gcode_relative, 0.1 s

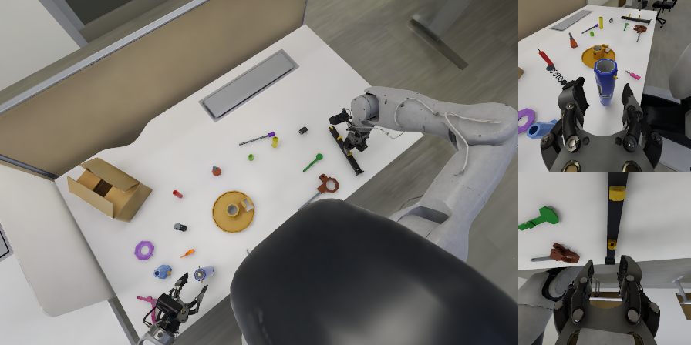R 269 -511 80, -22 8 -97, -21 -98 -4, 45. L 235 234 135, 38 -89 -26, -92 -40 -1, 60. Camera 189 17 1007, 24 -18 -95, -61 -79 0

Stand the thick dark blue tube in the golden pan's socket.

T1 G91 G1 X-2.4 Y-0.8 Z-4.3 A-0.1 B0.2 C0.0 S44.3
T2 G91 G1 X-0.1 Y0.4 Z-0.4 A0.0 B0.1 C0.1 S60.2
